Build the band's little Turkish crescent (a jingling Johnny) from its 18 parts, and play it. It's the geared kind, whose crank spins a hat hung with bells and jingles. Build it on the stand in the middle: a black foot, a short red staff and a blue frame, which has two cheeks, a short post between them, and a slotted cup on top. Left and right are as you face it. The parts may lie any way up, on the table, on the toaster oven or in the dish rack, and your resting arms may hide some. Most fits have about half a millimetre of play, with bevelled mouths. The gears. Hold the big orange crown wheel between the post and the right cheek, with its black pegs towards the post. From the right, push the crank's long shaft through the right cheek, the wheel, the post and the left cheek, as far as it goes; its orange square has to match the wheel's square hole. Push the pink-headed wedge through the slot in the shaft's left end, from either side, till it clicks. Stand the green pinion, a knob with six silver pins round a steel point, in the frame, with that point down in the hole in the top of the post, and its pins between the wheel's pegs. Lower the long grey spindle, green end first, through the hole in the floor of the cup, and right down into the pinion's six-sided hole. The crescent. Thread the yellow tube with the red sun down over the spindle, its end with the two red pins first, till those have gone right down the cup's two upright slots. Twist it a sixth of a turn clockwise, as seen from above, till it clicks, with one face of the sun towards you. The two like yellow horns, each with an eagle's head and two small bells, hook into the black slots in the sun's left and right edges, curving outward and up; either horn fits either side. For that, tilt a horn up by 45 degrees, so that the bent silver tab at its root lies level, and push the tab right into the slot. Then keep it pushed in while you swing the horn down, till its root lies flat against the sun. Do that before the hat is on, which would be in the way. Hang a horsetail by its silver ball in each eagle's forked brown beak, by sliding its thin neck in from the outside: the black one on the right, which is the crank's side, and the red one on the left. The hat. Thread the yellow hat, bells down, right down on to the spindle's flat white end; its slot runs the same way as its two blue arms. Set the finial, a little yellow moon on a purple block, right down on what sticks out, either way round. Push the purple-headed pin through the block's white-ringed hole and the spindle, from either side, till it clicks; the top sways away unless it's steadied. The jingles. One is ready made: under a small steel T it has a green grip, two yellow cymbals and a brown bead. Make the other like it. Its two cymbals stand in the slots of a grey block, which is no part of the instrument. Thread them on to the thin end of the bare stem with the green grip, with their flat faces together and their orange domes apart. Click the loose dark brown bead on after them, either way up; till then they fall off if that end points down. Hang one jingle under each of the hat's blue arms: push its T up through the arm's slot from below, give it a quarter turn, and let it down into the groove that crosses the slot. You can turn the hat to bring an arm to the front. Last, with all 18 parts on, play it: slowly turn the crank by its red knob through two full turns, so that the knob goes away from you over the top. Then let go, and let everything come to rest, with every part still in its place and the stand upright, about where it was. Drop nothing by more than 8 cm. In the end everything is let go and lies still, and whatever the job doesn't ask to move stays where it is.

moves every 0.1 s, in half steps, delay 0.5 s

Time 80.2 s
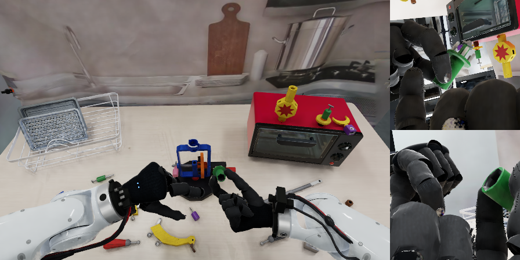C547 R513611317460456580591472530016e610595231 L495619303566574489563453562040e385577241

R472520526471516508490 L474544487505490497500
R473520527473516509490 L473540492504488495500
R473522527474516507490 L478540495505490494505
R474528530472516506490 L484544495507490495505
R475530531474516507490 L493544499505488497500
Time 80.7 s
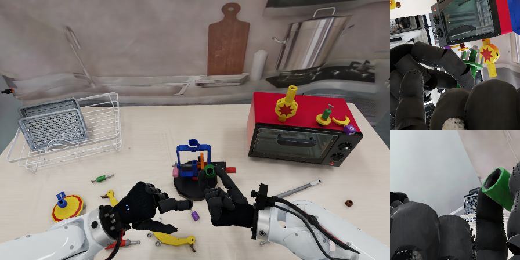C547 R507616324478478595597488520016e604601231 L488631299571570501554444563044e385580236

R477532533474518507490 L499544502505490497500
R478532531475518506490e441534497 L510544510505490497500
R480528525478516505490e439532493 L515542517505490497500
R490522520483512505490 L514530514502492497500
R494518513488510503490 L511526511501494498500
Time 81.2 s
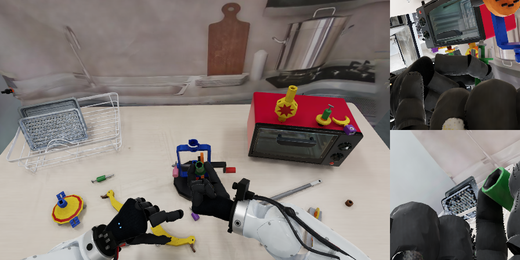C547 R500622331494502600600498506016e595609232 L483640299574566513544438565048e389586233

R497514513490508500490 L513520510503496500500
R496508512493506502490e466514491 L511518509503496500500
R497508510494506501490e464514487 L509514507
R499510507493506502490 L509512507501496498500
R499510507494504501490 L507510508
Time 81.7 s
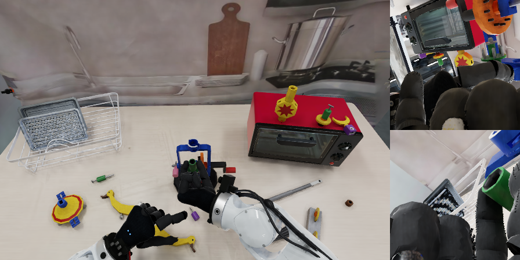C547 R496629337505519598600502494016e584615231 L486648302575563520538434565048e394594233

R498510506494504501490 L507510508503498500500
R497508508494504501490e473508492 L507510508
R498504506e475508490 L505506507
R500504503 L503502502
R502504501 L502502501
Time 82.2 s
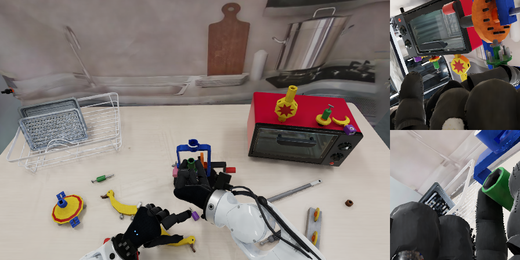C547 R495631339510525596599503489016e577617230 L489651304575562524535432565048e399598234

hold
hold
hold
hold
hold
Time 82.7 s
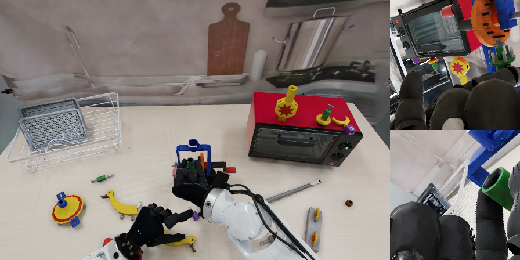C547 R495632340512527595599503487016e573618229 L490653305575562525535432564048e400599235

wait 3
R501500508
R502500514
R504496524e481504508
R503496528e479504511
R506496531
R506498528
R504498518
R502498514
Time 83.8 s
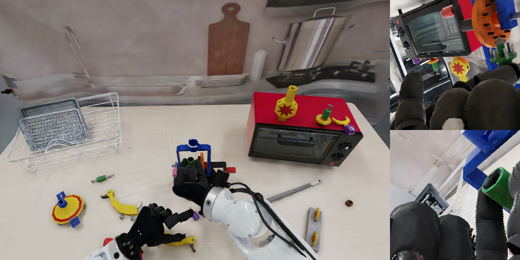C547 R495632342511528595599502487016e572618231 L490653305575562525535432564048e401599235

R500498516e485502503
R502496514e483504502
R503496512
R504498511
R505498509
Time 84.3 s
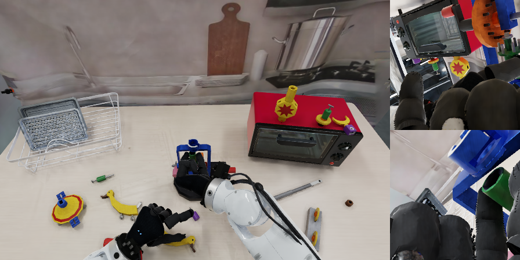C547 R496633348512528595599503487015e570619233 L490653305575562525535432564048e401599235

R505498507
R503498505
hold
hold
hold
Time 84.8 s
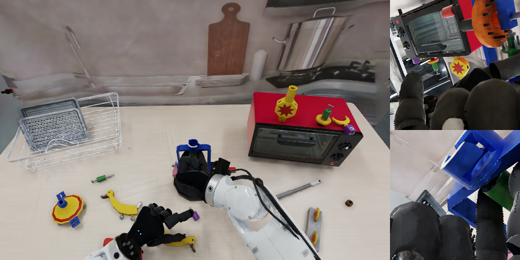C547 R497632350512528595599503487015e568619234 L490653305575562525535432564048e401599235

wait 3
R501502498502500501490
R500504497
R500506497
R500506497
R500508497
R500510497e487504490
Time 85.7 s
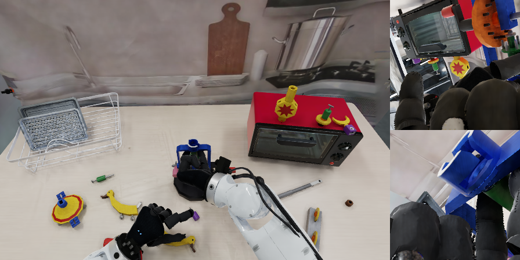C547 R497632351511527596599503487015e568619235 L490653305575562525535432564048e401599235

R500512497e486504492
R498514499
R500510500
R500506500
R500504500
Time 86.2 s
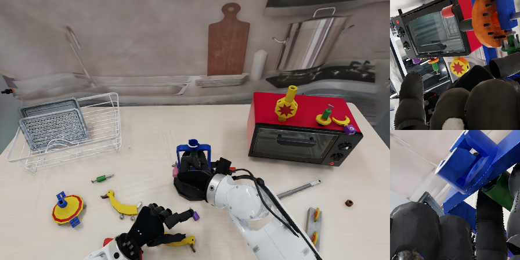C547 R497633351512526596599503487015e568619235 L490653305575562525535432564048e401599235

R498504499
R500504497
hold
hold
hold
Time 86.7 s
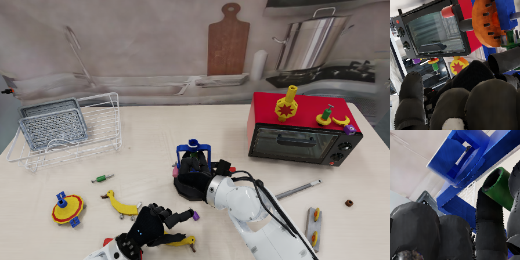C547 R497634351512526596599504487015e566619234 L490653305575562525535432564048e401599235

hold
R500502500499500502514
R500502500499500502514
R500502500500500500511
R499494502
R499494502
R499494502
R499496502
R499496502
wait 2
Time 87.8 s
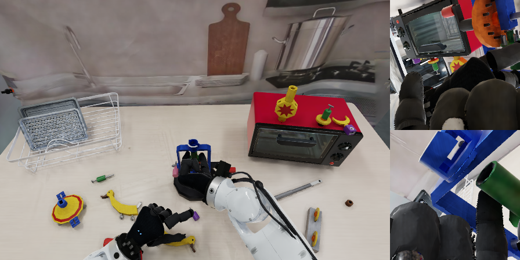C547 R497636350512527595599503487024e566620233 L490653305575562525535432564048e401599235

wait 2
R500500484
R501500470
R502506453
R503504444
R507498447502496491500
R510492455505494484500
R516484477511490476500
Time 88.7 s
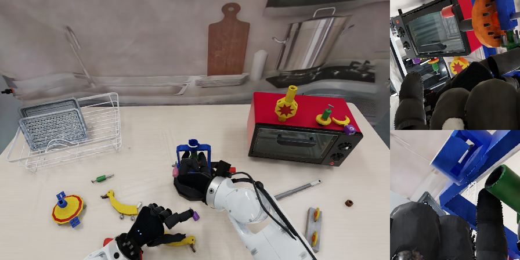C547 R497634348512526596599504487024e567619231 L490653305575562525535432564048e401599235

R517478491515486471500
R522476502519486469500
R520476503521488471500
R522482502521488471500
R521486499522486472500
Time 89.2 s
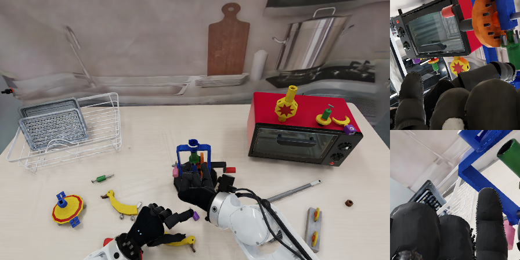C547 R499632337510521597599494491024e573618225 L490653305575562525535432564048e401599235

R524492499522486472500
R525496497522488472500e530486504
R525498497522490472500e528486500
R527504495522490472500
R528510494522488472500
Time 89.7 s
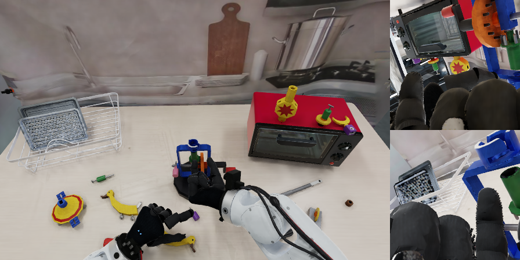C547 R504627338503502600596471498024e583615228 L490653305575562525535432564048e401599235

R526512493522488472500
R528514494522488472500
R527518491521488473500
R529522492521488473500
R529524492522488472500
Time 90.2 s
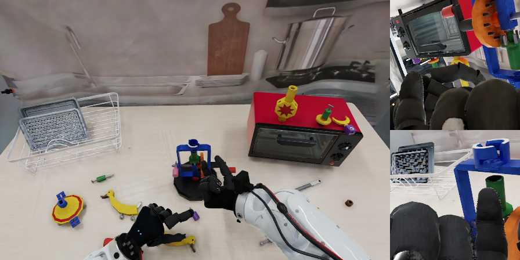C547 R510626337490482598585448499024e591611229 L490653305575562525535432564048e401599235

R530526491522488472500
R530526491521486473500
R531526494521486473500
R531524494521486473500
R531524494521486473500
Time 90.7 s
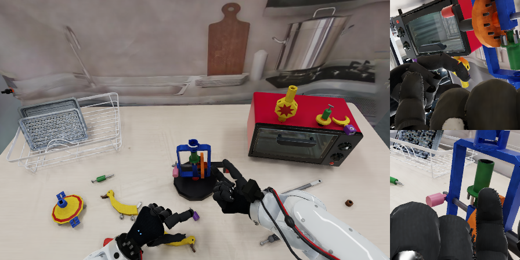C547 R517630335470464589568427494024e600605229 L490653305575562525535432564048e401599235

R531524494522486472500
R531522496523486475500
R530518498521486476500
R521512499512492484500
R518510499511492486500
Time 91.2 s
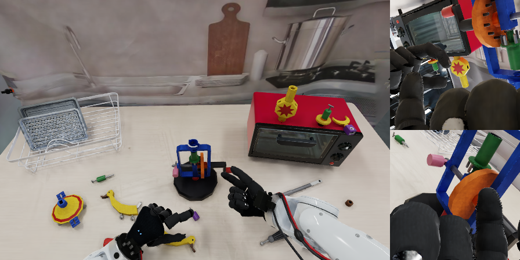C547 R524635333450457575551415485024e607599230 L490653305575562525535432564048e401599235

R518510499514490483500
R522510502512492484500
R513506500507496491500
R513506500507496491500
R516506500511494489500
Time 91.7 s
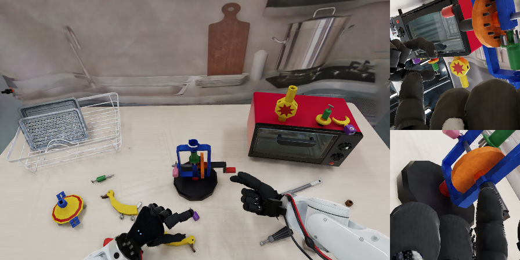C547 R529639332434456561537411475024e611595232 L490653305575562525535432564048e401599235

R517506501511492489500
R516508500510492487500
R512506501507496491500
R507504501
R504502501
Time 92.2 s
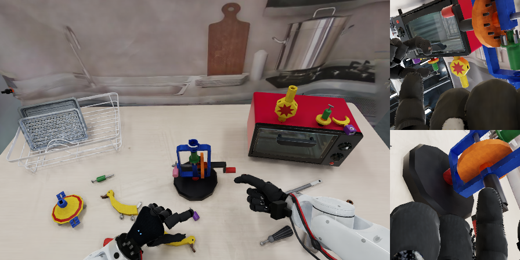C547 R532640332426458552529410468024e612592233 L490653305575562525535432564048e401599235

R504502501
R504502501
hold
hold
hold
